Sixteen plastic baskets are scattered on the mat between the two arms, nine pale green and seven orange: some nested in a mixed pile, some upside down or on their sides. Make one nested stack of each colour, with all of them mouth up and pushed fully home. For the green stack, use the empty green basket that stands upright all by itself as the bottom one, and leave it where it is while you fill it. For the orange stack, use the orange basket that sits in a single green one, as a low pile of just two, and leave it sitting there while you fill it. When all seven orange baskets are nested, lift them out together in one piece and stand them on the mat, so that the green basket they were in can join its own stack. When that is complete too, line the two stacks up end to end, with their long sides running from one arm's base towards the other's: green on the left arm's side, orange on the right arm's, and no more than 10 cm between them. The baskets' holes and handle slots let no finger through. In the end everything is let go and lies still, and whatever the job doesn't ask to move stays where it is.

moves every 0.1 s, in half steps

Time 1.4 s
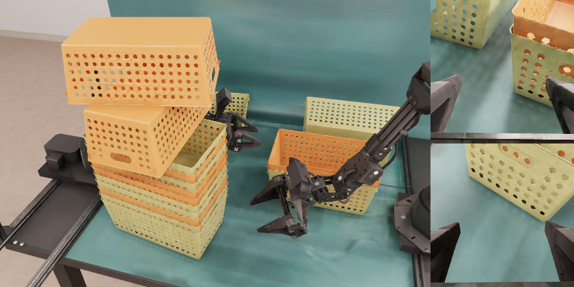C538 R518680413409540494486483598070 L529676488595531506509492401069

R527482512500508494494 L513472506496506501489
R556464524500514485494 L525446513494512502489
R568446529500516485488 L536428526495510497479
R569444531498516488491 L540430533496508495485
R567452531498516486495 L538440534496508495491
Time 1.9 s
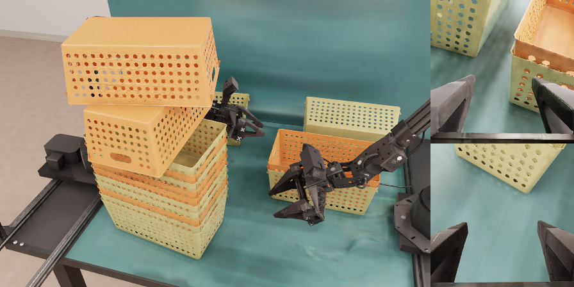C538 R530674417413550503493483598057 L533671491593536498503485401045

R548464525497514490500 L531448526498506494500
R549468528495512491492 L532456528501506496486
R557466534495512491492 L536458528500506494486
R565462540496514489495 L541462535499506496492
R549472528495510491500 L531470532
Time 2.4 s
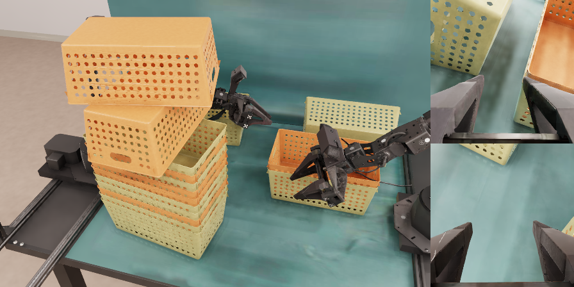C538 R543667424418557509501486599049 L538666496593536492498482402031

R549476528493510492491 L534482533500504500486
R557478534495510491492 L538486532500506500486
R566474542493510490495 L542488539498506501492
R548480533493508492500 L534486533
R550486530487510494491 L538494532500506500488
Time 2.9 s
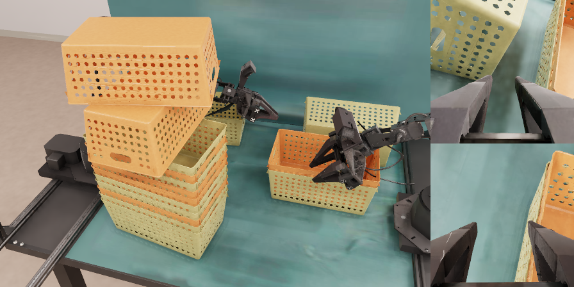C538 R555662430423563511505488599039 L544667501591539487495479402014

R558488532489508491492 L543504530499508503488
R570486541489510491495 L548510533497510503495
R552490532491510492500 L537502530499508503500
R551494528491510492491 L538514526499510503496
R557496528491508492492 L544528526497512505500
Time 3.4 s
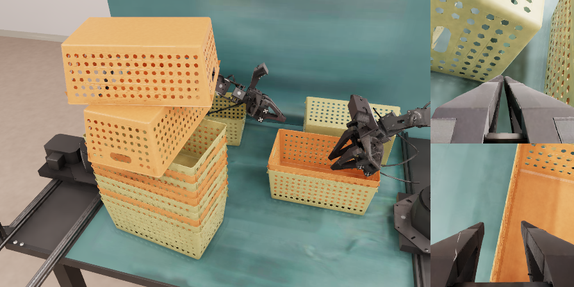C538 R568660437428568512510493599027 L551674505587545479490474404000

R571496538491510490495 L550542526495512510500
R549498528490508495500 L537520524497508505500
R550500524490508495492 L531518519499508503500
R557498522489508493493 L533522517499510503500
R561500527489510493500 L531528519497508505500
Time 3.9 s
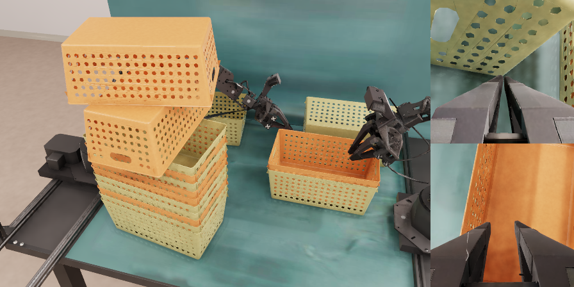C538 R581659443433573512515497599019 L557686507580551469485468407000

R564498530490512495492 L524506517
R566498529488510495492 L518486515
R559496527491510497495 L514474512504500492500
R561496527491510499495 L512474513502498493500
R563496526491508499500 L512472511502498493500
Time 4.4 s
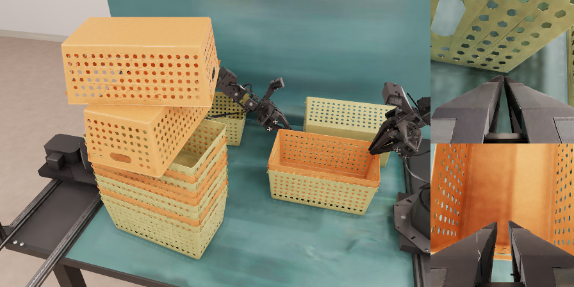C538 R596661448437576513522501598006 L558689507579553468484467407000

R564498528489512499500 L512472513501498491500
R566504529489512499496 L510476512502498493500
R568510529490508501500 L507482508
R575512531490510501500 L504486505
R553508523492508502500 L503488501
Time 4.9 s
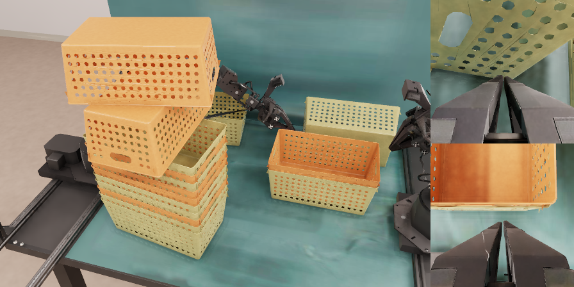C538 R611663454439578514529506595000 L559687509580551468484468407000

R550512526492506502500 L502490499
R555518533495504504500 L500492500
R567524539493508504500 L503492501
R552518532495508504500 L502490499
R544520540495506504500
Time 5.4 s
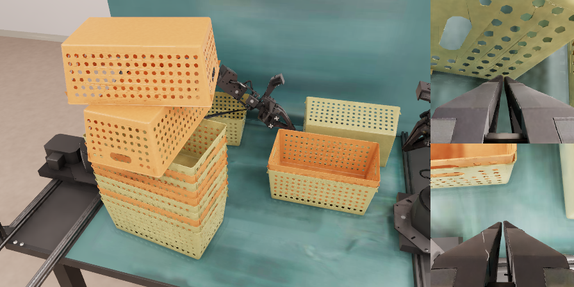C538 R622669459439578513533510594000 L559686509580551469483468407000

R542526552497504505500
R547534563496504508500
R535524550498504507500
R526526555498504507500
R524528562500504506500
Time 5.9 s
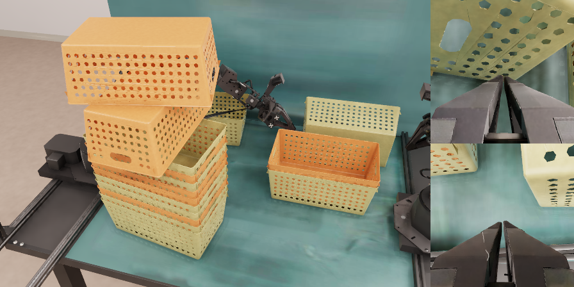C538 R630676470436576512535514592000 L559686509580550469483469407000

R521530565500504506500
R516526558
R508514537
R504510532501500504500
R504508532
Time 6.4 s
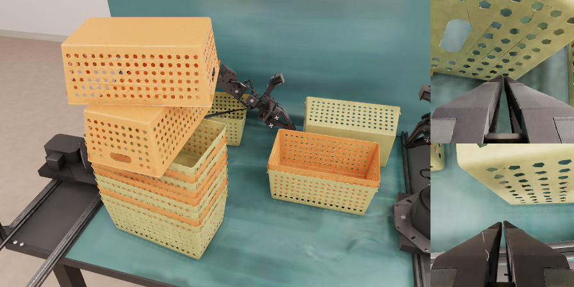C538 R633681478435575513537516592000 L559686509580550469483469407000

R502508533502498506500
R500508527
R500506525
R499504523
R498502521
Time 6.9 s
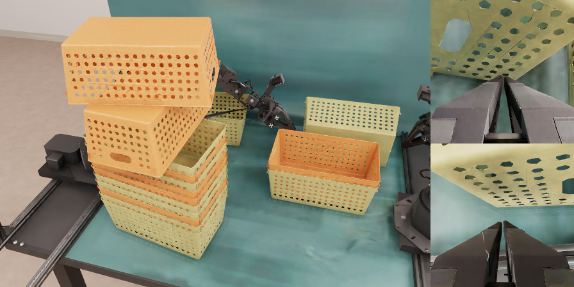C538 R634684482434574513537516592000 L559686509580550469483469407000

R500504521501500504500
R500502519
R499500515
R497496511
R497496509
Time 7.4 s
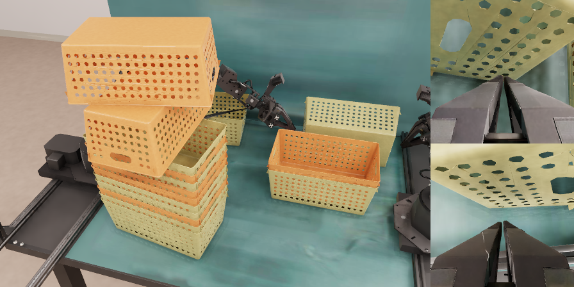C538 R634685484434574513537517591000 L559686509580551469483469407000

R499494509
R497494509
R497494505
R499496503
hold
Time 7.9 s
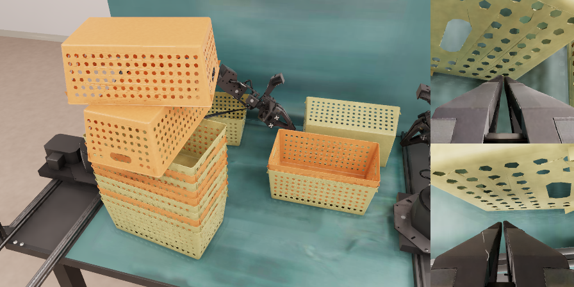C538 R634684485433573514537516592000 L559686509580551469483469407000

hold
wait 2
R485500507503500497500 L516500497
R473500513 L534504493501500497500
R466500513505500496500 L541508491
R466500511506502498500 L537522484503502501500
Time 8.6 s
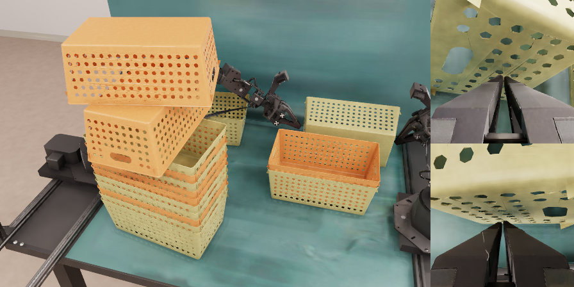C538 R630685488434574515536513592000 L564683509582549470483470406000

R470498503502500499500 L529518474503504501500
R474498498501498502500 L521512468502506499500
R475496495 L516508465500506500500
R473496494 L516508464499506498500
R469494495499496504500 L516508459499508498500
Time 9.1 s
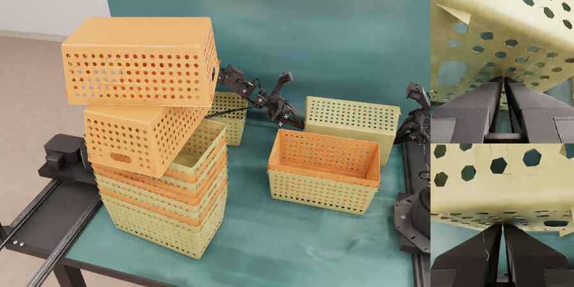C538 R629685489435574516536511592000 L567683508582549470483471406000

R464496493497494505500 L518504452497508499500
R462494493498494507500 L519504448497510499500
R458494493498494507500 L521502441497510499500
R454494494498492507500 L523498434499512496500
R451492492498492507500 L524498425499512496500
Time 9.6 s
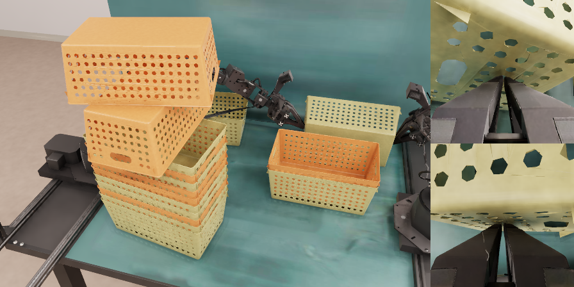C538 R629685489435574516537512592000 L567683509582549471483471406000

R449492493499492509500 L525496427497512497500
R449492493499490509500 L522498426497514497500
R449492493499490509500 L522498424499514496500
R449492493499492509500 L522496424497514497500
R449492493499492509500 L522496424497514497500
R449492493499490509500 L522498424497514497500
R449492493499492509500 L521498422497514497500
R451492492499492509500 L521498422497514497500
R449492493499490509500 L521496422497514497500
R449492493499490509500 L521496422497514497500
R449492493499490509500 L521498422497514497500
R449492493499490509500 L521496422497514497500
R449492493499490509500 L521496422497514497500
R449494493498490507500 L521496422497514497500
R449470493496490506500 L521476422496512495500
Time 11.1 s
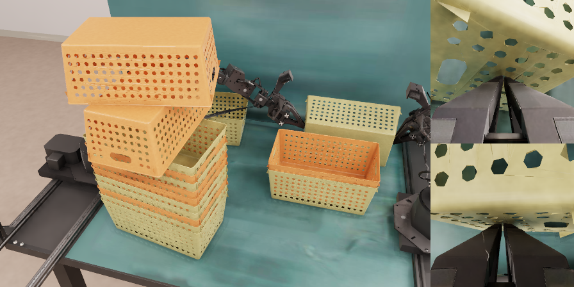C538 R629685489435575516537512592000 L567683510583549471484471406000

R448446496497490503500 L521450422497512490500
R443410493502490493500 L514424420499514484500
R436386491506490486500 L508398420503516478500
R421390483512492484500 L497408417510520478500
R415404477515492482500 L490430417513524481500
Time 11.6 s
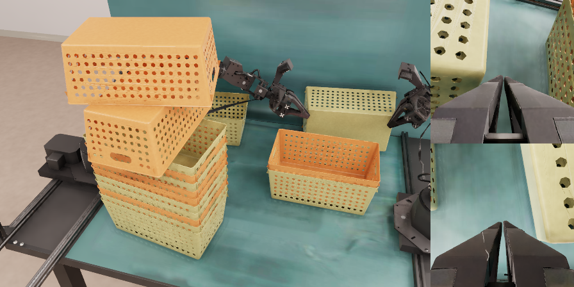C538 R620666487442580517536507593000 L568669501585540467474477406000

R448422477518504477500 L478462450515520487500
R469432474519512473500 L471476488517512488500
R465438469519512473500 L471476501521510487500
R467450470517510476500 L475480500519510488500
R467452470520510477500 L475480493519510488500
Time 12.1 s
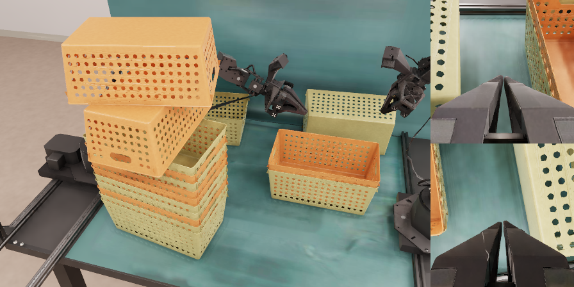C538 R610651480459586531542488590000 L563661496586536463462496408000

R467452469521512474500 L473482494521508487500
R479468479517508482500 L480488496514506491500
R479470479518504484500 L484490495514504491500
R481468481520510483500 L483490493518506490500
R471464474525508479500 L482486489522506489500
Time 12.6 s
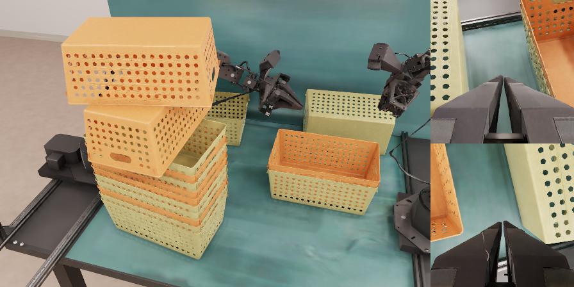C538 R604644473475587543546471584000 L560656495587533464458514410000

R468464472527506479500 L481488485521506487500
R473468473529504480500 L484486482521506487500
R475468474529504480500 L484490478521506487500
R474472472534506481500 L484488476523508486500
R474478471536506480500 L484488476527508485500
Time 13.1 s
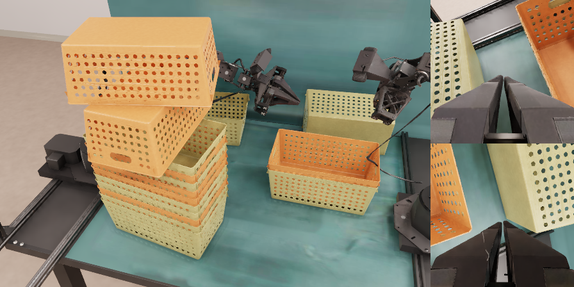C538 R598638465489579560544450574000 L557650493589528466457537418000

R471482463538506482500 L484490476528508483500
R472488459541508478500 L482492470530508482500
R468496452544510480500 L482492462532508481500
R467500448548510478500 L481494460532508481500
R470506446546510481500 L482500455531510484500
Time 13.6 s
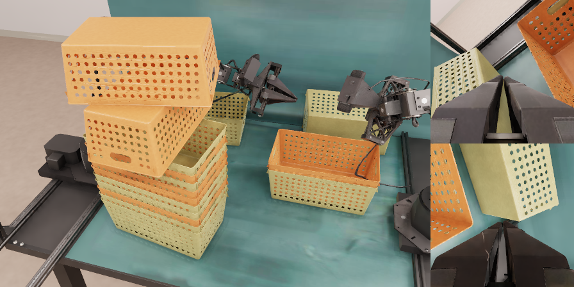C538 R592637453504560580540426553000 L553644486592522466461565435000

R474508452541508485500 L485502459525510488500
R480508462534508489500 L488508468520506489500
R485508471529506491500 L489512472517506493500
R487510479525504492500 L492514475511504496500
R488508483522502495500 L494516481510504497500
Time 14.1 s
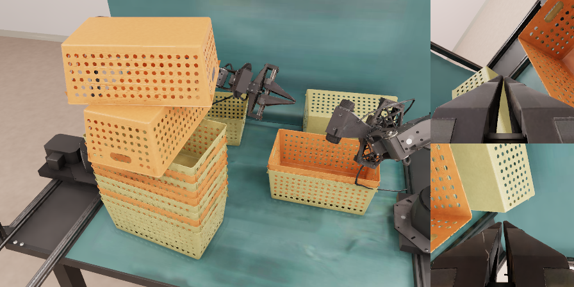C538 R588640444513542590535413535000 L551642480592519465465579449000

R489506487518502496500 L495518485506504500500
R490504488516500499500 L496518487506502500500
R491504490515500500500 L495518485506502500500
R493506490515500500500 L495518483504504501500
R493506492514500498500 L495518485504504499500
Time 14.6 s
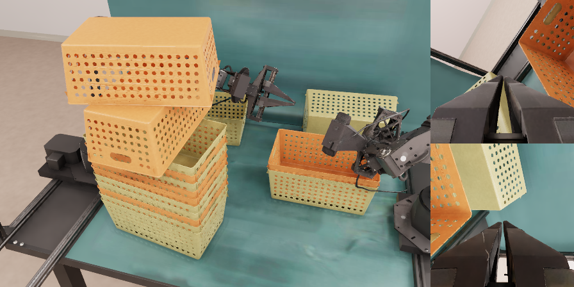C538 R587641441516534593533410528000 L551642478592518465467583455000

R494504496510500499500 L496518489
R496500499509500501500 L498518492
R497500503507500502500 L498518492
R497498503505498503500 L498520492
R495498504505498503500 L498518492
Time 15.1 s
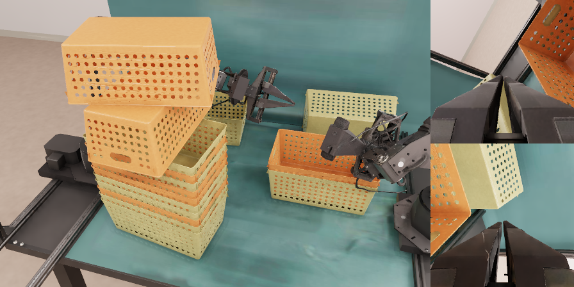C538 R587642440517532593532409526000 L550642477592517464467584456000

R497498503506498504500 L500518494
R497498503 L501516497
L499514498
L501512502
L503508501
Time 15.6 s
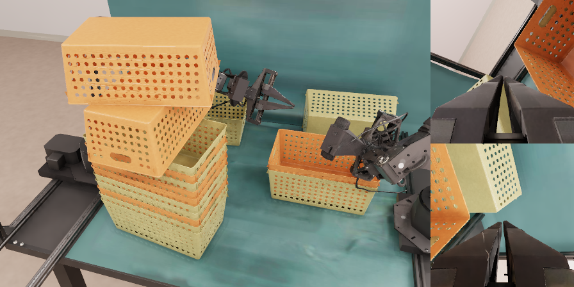C538 R586642441516530594533409524000 L550644476591518464466583456000

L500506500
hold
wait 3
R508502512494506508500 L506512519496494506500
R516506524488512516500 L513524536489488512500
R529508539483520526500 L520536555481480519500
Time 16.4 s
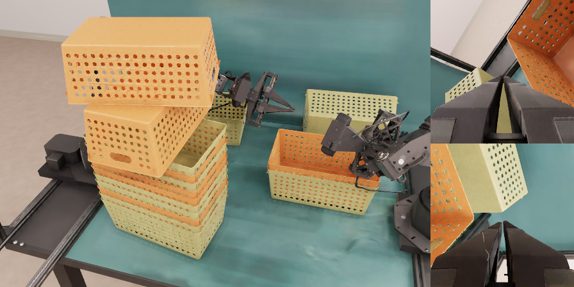C538 R587642443516535592539412526000 L551648478591522466463578450000

R536508547479524532500 L523538572477474520500
R525506532484518522500 L518522555485480513500
R525506532486518521500 L520520555485482511500
R528508535483520526500 L523526558480478515500
R524506530486516521500 L518520551487482511500
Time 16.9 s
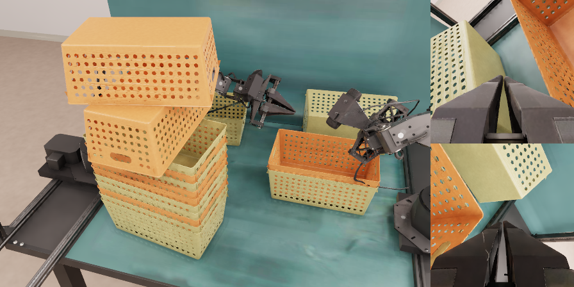C538 R593644450521549585559425529000 L554657490592530476462564433000

R526506529486518523500 L518524557487480511500
R527508531484518528500 L522528562481478512500
R523506526488516523500 L518520551484482509500
R526506528488518523500 L518524555487480511500
R526510529485518526500 L521528558483478512500
